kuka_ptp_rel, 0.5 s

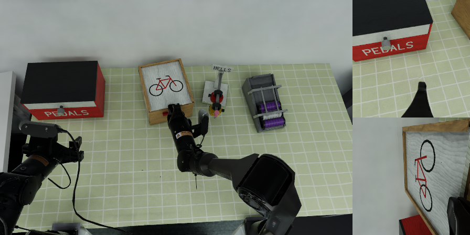R joints 48 109 -47 51 -46 64, 391 -44 124, 91 19 -36, -35 -5 -93, 0. L joints -14 49 -38 1 37 -2, 253 248 227, 69 -13 -71, -18 -98 0, 59. Camera -1 -7 909, 41 -6 -91, -5 -100 4

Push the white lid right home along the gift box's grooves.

R: PTP_REL {A1 3.53, A2 -1.09, A3 4.25, A4 1.78, A5 -3.28, A6 1.83}
L: GRIP(60.3)
